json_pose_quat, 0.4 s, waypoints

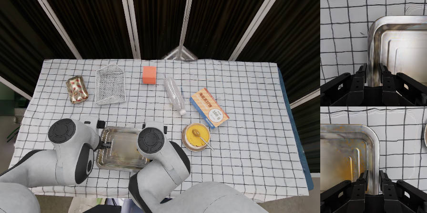R 342 -3 88, 5 0 -100, -6 -100 0, 20. L 353 233 85, 3 1 -100, -5 -100 -1, 21. Camera 246 -22 855, 37 0 -93, 3 -100 1
{"right": {"position": [0.342, -0.003, 0.088], "rotation": [0.000, 0.999, -0.029, 0.024], "gripper": 0.020}, "left": {"position": [0.353, 0.233, 0.085], "rotation": [0.006, -1.000, 0.027, -0.013], "gripper": 0.021}}

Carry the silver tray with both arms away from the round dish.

{"right": {"position": [0.378, 0.072, 0.081], "rotation": [0.001, 1.000, -0.014, 0.003], "gripper": 0.000}, "left": {"position": [0.380, 0.307, 0.081], "rotation": [-0.002, -1.000, 0.011, -0.005], "gripper": 0.000}}
